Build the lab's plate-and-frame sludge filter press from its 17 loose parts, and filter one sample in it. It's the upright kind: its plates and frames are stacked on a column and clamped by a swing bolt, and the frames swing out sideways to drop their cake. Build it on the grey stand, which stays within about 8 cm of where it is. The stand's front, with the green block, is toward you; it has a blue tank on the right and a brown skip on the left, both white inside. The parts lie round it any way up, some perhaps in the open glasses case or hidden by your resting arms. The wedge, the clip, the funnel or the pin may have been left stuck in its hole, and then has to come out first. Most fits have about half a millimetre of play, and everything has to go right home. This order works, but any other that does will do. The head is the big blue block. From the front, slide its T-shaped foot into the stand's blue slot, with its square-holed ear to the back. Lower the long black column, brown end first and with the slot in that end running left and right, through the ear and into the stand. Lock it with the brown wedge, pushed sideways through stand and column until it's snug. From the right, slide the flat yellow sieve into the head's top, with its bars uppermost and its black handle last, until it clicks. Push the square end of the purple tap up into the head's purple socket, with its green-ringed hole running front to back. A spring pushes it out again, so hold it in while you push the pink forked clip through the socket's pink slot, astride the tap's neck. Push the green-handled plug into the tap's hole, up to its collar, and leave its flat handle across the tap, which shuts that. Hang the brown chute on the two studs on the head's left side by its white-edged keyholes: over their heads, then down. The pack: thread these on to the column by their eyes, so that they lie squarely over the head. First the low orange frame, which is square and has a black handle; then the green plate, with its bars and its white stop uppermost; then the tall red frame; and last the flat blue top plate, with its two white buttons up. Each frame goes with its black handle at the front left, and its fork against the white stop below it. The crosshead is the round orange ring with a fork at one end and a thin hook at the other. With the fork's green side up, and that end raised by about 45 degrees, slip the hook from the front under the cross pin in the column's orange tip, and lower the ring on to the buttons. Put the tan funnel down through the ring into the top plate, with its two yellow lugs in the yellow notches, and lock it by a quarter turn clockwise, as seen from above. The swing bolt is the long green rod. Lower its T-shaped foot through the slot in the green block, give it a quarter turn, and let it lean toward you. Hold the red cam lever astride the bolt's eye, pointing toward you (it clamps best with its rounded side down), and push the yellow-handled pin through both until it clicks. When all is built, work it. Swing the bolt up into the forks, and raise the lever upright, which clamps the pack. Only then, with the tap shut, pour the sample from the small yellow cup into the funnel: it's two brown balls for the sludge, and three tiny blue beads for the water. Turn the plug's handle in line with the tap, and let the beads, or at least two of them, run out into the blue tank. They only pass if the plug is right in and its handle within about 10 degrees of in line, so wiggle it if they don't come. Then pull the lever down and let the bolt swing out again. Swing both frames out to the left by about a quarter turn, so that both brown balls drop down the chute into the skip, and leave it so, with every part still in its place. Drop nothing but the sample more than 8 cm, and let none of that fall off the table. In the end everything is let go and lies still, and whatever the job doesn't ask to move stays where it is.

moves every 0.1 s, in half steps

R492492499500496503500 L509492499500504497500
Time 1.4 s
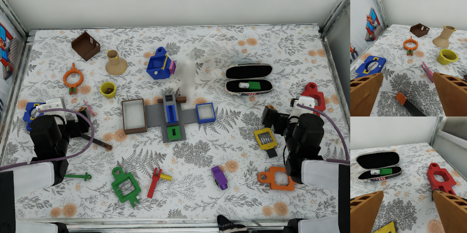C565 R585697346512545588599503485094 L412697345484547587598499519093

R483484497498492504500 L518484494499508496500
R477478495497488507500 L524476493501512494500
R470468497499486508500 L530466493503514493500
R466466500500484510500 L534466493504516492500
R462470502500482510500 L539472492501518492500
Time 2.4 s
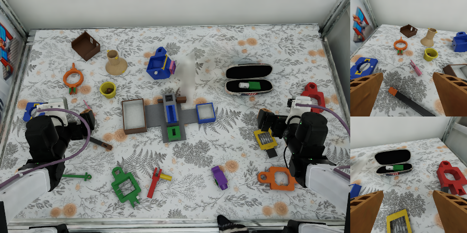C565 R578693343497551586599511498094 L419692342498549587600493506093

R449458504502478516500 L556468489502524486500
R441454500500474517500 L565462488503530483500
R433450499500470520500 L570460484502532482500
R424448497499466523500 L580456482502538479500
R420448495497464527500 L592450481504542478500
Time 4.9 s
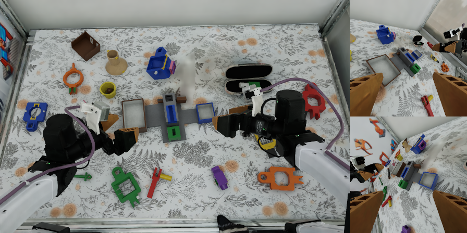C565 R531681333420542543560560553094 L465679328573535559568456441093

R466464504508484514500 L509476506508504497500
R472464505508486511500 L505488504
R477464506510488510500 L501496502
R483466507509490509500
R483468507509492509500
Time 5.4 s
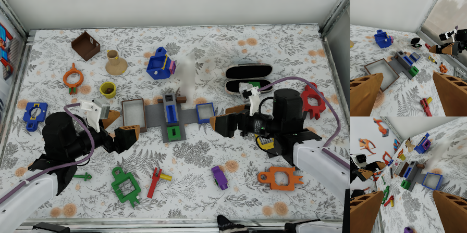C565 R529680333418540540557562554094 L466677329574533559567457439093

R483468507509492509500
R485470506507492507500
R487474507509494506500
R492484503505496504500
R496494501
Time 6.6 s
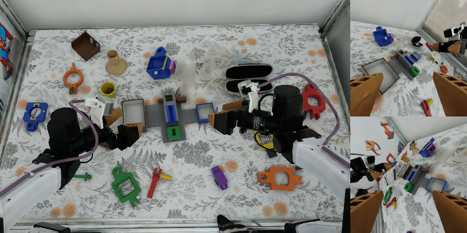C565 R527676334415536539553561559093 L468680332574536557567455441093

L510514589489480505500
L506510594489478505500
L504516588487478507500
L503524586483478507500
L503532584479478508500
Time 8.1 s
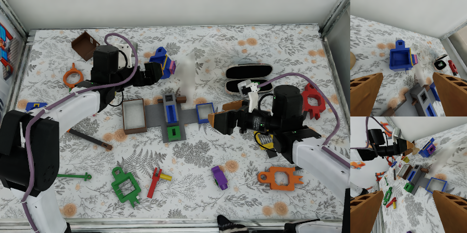C565 R527676334415535539553561559093 L478687379556554563581450471093

L490538524481488508500
L491536519484490509500
L492534516486490508500
L492534513486490508500
L493534515486492508500
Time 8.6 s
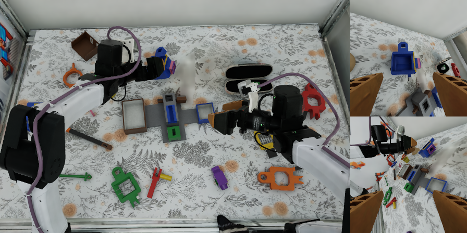C565 R527676334415535539553561559093 L478689383553557562583449476093

L492532516487492507500
L491532511489492508500
L488532504490492507500
L488530501490494507500
L490528500492494506500
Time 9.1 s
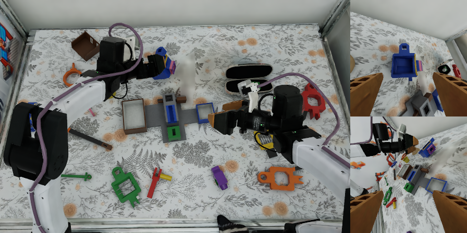C565 R527676334415535539553561559093 L479689385552559562583449478093

L490528500492494506500
L490526500492494506500
L490524500492496506500
L493514500495498503500
L496504501
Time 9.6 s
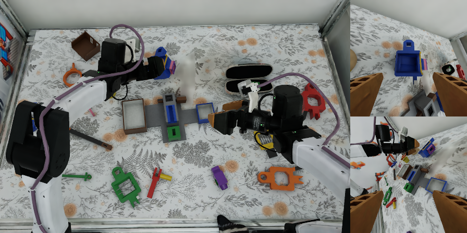C565 R527676334415536539553561559093 L478693385549562561585451482093

hold
hold
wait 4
L510508510
L518516519
L517518517
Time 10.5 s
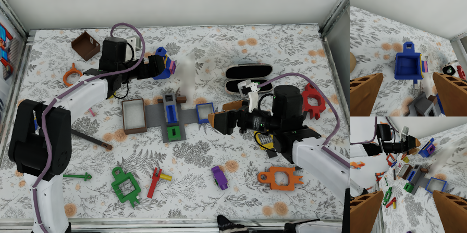C565 R527676334415536539553561559093 L478694387549562561585451482093

L519524513
L521520512502502499500
L520512515
L519510513
L519508513
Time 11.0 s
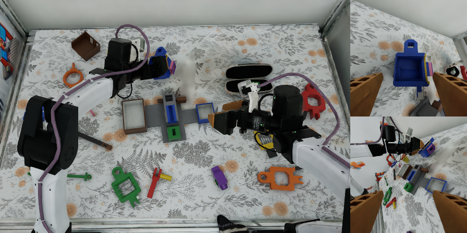C565 R527676334415536539553561559093 L480698389549563560585451482093

L519506516
L518502514
L517504513
L517504513
L518506514
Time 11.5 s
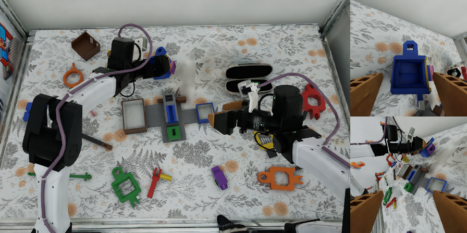C565 R527676334415536539553561559093 L482700390549563560585451482093

L515504511
L512502506
L511498505
L510496503
L508496504
L508496504
L508496504
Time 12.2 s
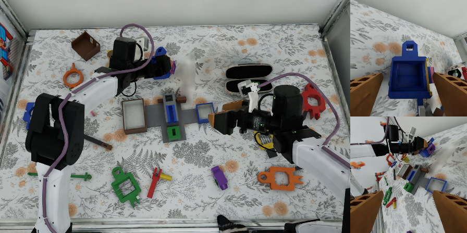C565 R527676334415536539553561559093 L483700391549563560585451482093

L506498505
L502500503
L500500503
hold
hold
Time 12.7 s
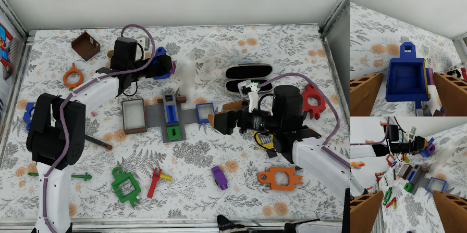C565 R527676334415536539553561559093 L484700392550562561585451480093

hold
hold
L499502498498500501463
L499502498498500501463
L499502498498500501480
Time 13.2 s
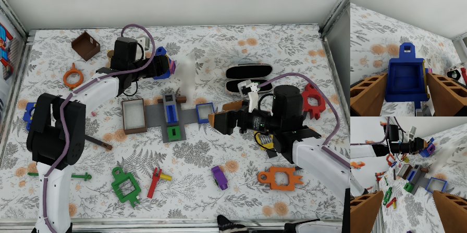C565 R527676334415536539553561559093 L484700392550561561585450480068

L499502498498500501489
L499502498498500501489
L499502498498500501488
L499486498
L499472498
L499448498
L499424498
L500426500
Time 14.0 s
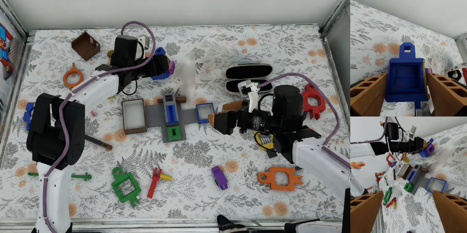C565 R527676334415536539553561559093 L483700392548565559586452483068

L501428502508500497490
L503428505511502495490
L503428505511502495490
L503428505511502495490
L503428505511502495490
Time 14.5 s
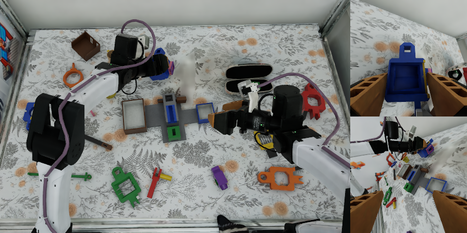C565 R527676334415536539553561559093 L483699391547567557587452485068

L505430507514502495490
L506432508514500495490
L505440511514502495490
L504460509511500495490
L505486507506500498490
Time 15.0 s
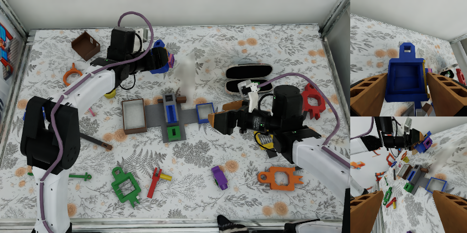C565 R527676334415536539553561559093 L483690392548563561586452482068

L504506502
L504510502
L504510502
L502510503
L503512500
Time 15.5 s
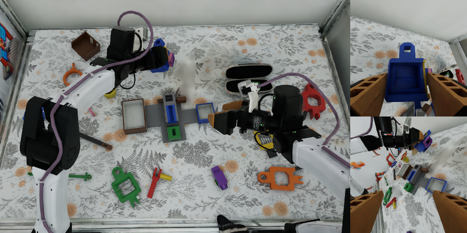C565 R527676334415536539553561559093 L483689392549562562585451482068

L503512500
L502516499
L500518497
L499518496
L499518496
L498518497
R512494496496504498500 L505502472496496505490
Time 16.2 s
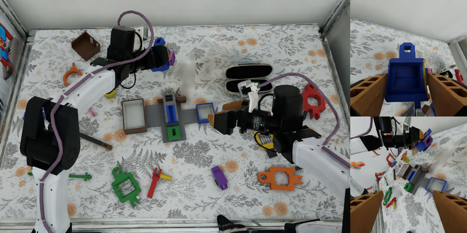C565 R527676334415536539553562558093 L484689392549561562585451481068

R523488491491506494500 L509486447497494512490
R533482488489510491500 L514464426497490517490
R529476489494508492500 L509436444503492510490
R541474488493512490500 L505414445508488511490
R548478485489514488500 L497422441509482513490
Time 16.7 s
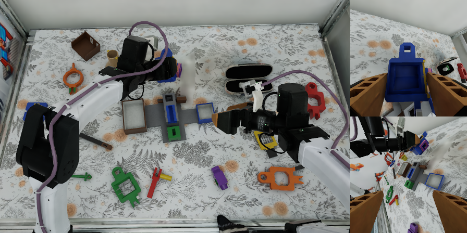C565 R530674332418542539557564551093 L489687381543566562589458482068

R559476483484516484500 L493446421504478519490
R544480486491512487500 L491466440499482516490
R545482480488512487500 L493474436497482517490
R547488473484512484500 L484480430498480518490
R559480475481516484500 L482482412497476524490
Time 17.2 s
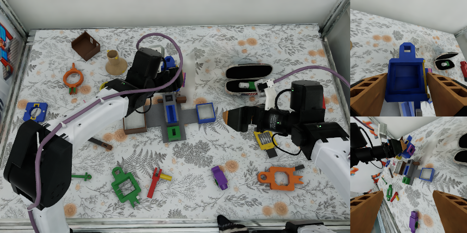C565 R538670330425552542566564539093 L492684368533568565594467488068

R562472473483518483500 L489480405499476526490
R561474469480516482500 L493478407501476526490
R560480464478516483500 L486484409501474526490
R564480462476516483500 L476494411501472529490
R567480460474518481500 L469500412501470529490
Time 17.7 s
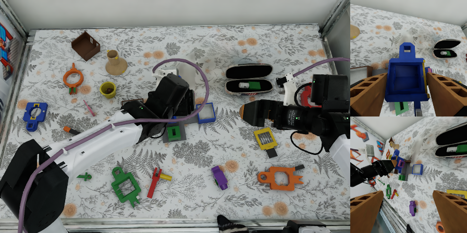C565 R549664328436563543576561523093 L499683349520570568597479493068

R558482461477516482500 L465500427501472526490
R537492466483510487500 L461504432501472526490
R520502469489504491500 L460504437503472525490
R511504475494500495500 L458506441503474525490
R510498483 L458508444501476526490
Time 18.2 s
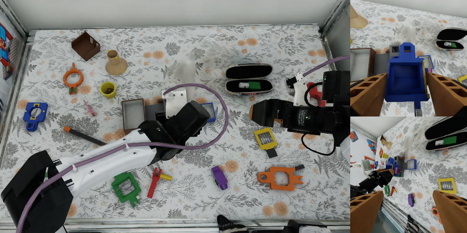C565 R554663325442571540580558514093 L503685336509571570599487500068

R509494489 L455510454503478525490
R509492491 L453512462503478525490
R507492493 L451512473502480523490
R504492495 L450516479500482524490
R502494499 L450520482500484524490
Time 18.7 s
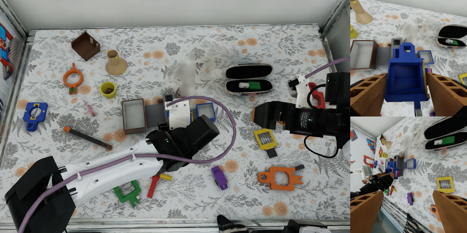C565 R555662323442571540581557514093 L503686330504570571599489506068

L453522482500486527490
L454526481500488527490
L454526484500488527490
L452528495498490528490
L449530504498490528490
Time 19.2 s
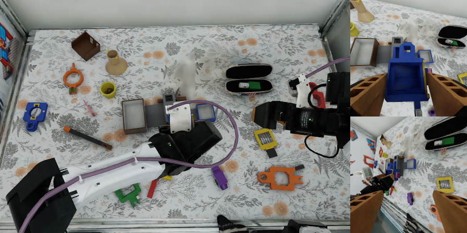C565 R555662323442571541581557515093 L504686328503570572599488507068

L449530507498490528490
L450528506498490528490
L454522504500490527490
L454520504500492527490
L454518504499492526490
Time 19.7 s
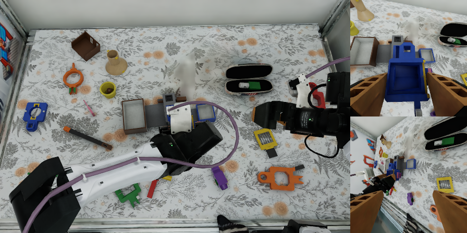C565 R555662323442571541581557515093 L504688328502570571599490507068

L454516504499492526490
L457516501497492524490
L461512501498494521490
L474504499498496514490
L486498498500498507490
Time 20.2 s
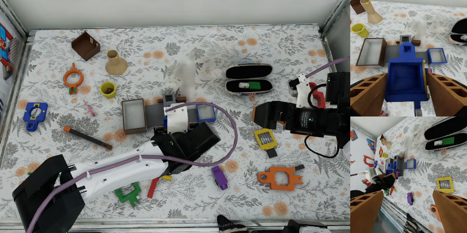C565 R555662323442571541581557515093 L498690329492570571599500511068

L494498499
hold
hold
hold
L503498500
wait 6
L501498504
L501496509499498496490
L500496514
L500494517498498494490
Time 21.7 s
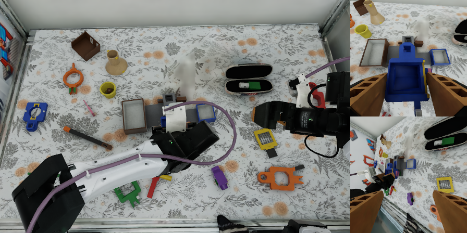C565 R555662323442571541581557515093 L497690329490570571599501512068

L505494514
L507496510
L512496506
L514498502
L514498502498502494490
L514498502
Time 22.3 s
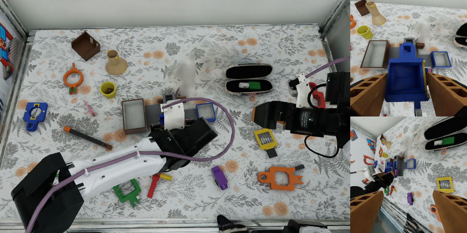C565 R555662323442571541581557515093 L496689331490570571599501513068

L511500502
L510502500
L504504499
L503504500
hold
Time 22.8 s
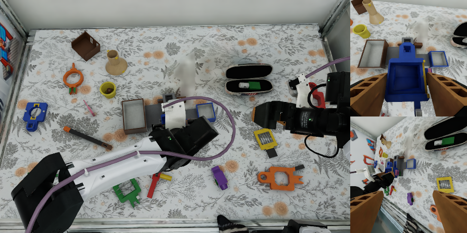C565 R555662323442571541581557515093 L497689331492571570599499513068

hold
hold
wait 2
L502500503
L502500506
L500502507
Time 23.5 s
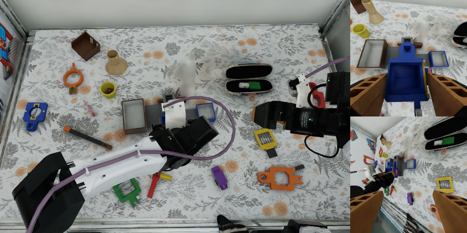C565 R555662323442571541581557515093 L497690331492571570599499513068

L501500509
L502498506
L502498503
L504500502
hold
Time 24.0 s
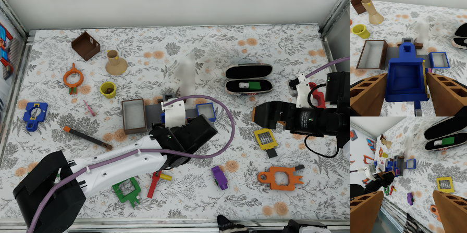C565 R555662323442571541581557515093 L497690332492571570599499513068

hold
L501502502501500502490
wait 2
L501502504
L500502507
L500502510
L499502513
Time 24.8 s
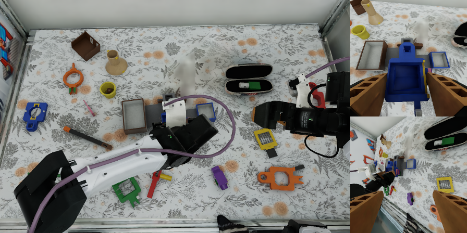C565 R555662323442571541581557515093 L497690332491571570599500512068

L498502511
L498502511
L500502510
L500502507
L500502507
L500502507
L500502507
L500502507
L500502507
L500502507
L500502507
L500502507
L500502507
L498500514
L496498522
L495498531
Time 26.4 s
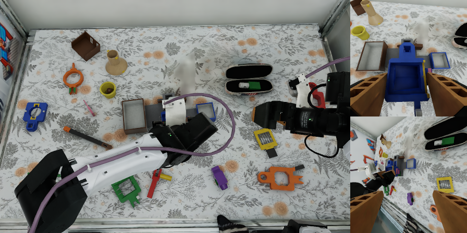C565 R555662323442571541581557515093 L497690334491571570599500512068

L494498536
L493498535
L496498525
L497500517
L497498517
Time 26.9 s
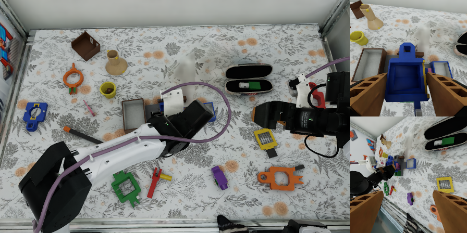C565 R555662323442571541581557515093 L496690342491570571599499514068

L497498517
L497500517
L499500508
L499500506
L499500506
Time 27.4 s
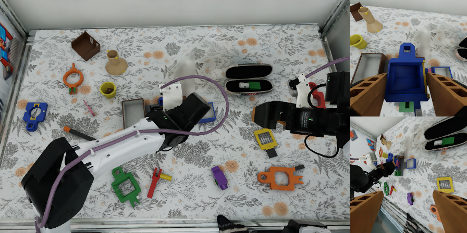C565 R555662323442571541581557515093 L495690346491570571599499514068

L499500506
L497498507498500501490
L494494509501498502490
L493492510
L490490514504496499490
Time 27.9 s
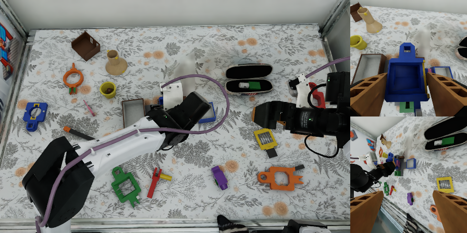C565 R555662323442571541581557515093 L495690346491570570599500513068

L492490513504496499490
L492490513
L492490513504496499490
L492490513
L492490513
L492490513
L492490513504496499490
L492490513
L492490513
L490490514504496499490
L492490513
L492490513
L492490513
R483514514507486500460 L494494509
R468528528516472498460 L496498505502498499490
R452540539522458497460 L498498504502498499514
R443546541527450496481 L498498504500498500507
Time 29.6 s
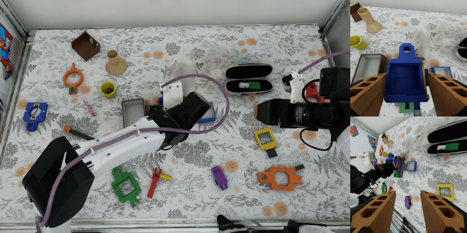C565 R552665329439569539579555525040 L495690347491570571599498514074

R436548538529446496490 L498498504
R438548537532444497500 L496506491
R437546535534444496500 L495512479495502506500
R437544535534442496500 L495510476495504506500
R436538538535442497500 L496504471495502506500
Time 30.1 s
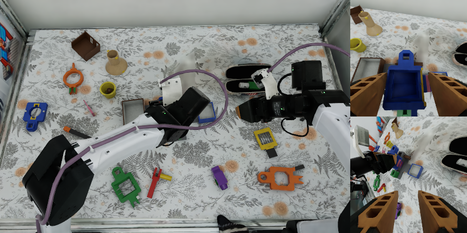C565 R544675336432567529570549552036 L496688349492569572599496515075

R437530543538442498500 L494498465495502506500
R437524545540442498500 L493486456495502506500
R436526541539442499500 L495476445496502508500
R436530538536442499500 L484466440491498504461
R437534535534442500500 L474456440488496501461
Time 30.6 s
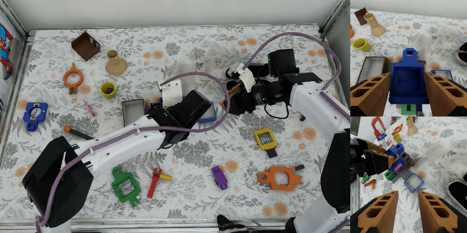C565 R534683346426564518550535579036 L494688347488568572599500516059

R436536531533442498500 L463450448483492490477
R435538527530442498500 L459450453479488478500
R438540520528442497500 L433458457471482477500
R440542513522444497500 L411472458464476477500
R455534493510456497500 L422484460467480482500
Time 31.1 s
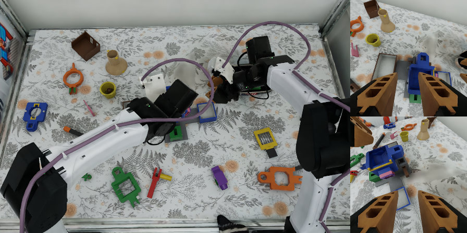C565 R523691360423563509520510598036 L484681345487575564596492528036

R459536487508458497500 L425492453464482481500
R456538487506456498500 L424496446462482478500
R460536489503462498500 L436496445466484480500
R458542483500462497500 L423500444463480480500
R459542477499460496500 L418508441460480479500
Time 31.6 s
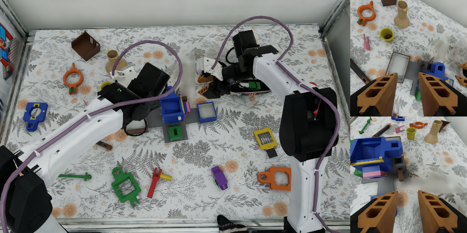C565 R518695365424564502501498600036 L472679345488583554590486541036

R465534478498466497500 L431512438463484482500
R475528469493474497500 L425516436459482480500
R487524455486484498500 L426520430458482479500
R491518457484490499500 L437520429459486480500
R490516463484492499500 L432522428458482479500
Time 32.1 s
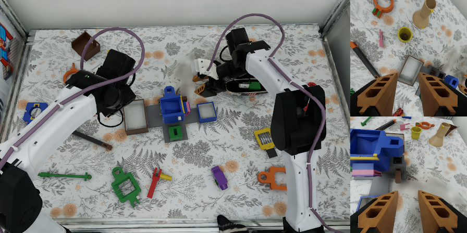C565 R514698367424565497490492599036 L455681346492592539579482558036

R490516463483492497500 L432524426455482475500
R490516463483492497500 L447522425459484477500
R491516467484494499500 L439524425458482476500
R493512473487496499500 L443526423457484474500
R497506482491498501500 L455526424458488476500
